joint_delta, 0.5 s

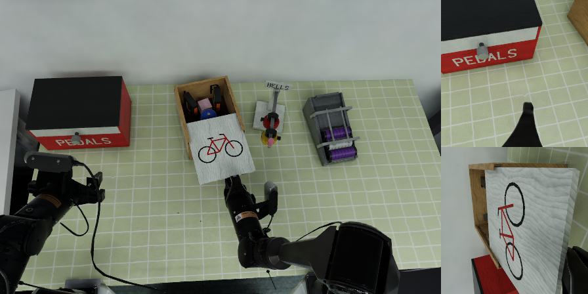R joints 66 99 -27 68 -54 66, 275 -77 100, 88 17 -45, -44 -10 -89, 0. L joints -13 49 -38 0 38 -2, 252 248 224, 68 -13 -72, -18 -98 1, 59. Camera -1 -7 909, 41 -6 -91, -5 -100 4

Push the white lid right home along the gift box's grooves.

R389564413368525524500 L496499502507490497501
